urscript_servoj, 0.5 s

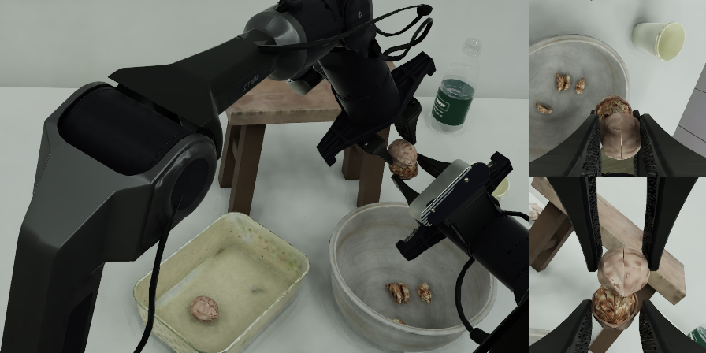R joints 48 92 -24 34 -56 -51, 321 -93 202, 92 35 -18, 38 -73 57, 31. L joints -42 110 -102 -20 56 -60, 335 -66 236, 17 -56 -81, 38 -73 57, 27. Camera -234 214 718, 72 -17 -68, -12 -98 13
servoj([0.8418, 1.5986, -0.4149, 0.5958, -0.9695, -0.8821]) # right
rq_move(177) # right
servoj([-0.7300, 1.9282, -1.7733, -0.3417, 0.9699, -1.0444]) # left
rq_move(187) # left

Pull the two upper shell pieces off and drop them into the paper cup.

servoj([0.8409, 1.5987, -0.4149, 0.5979, -0.9691, -0.8821]) # right
rq_move(208) # right
servoj([-0.7301, 1.9102, -1.7704, -0.3323, 0.9912, -1.0583]) # left
rq_move(214) # left
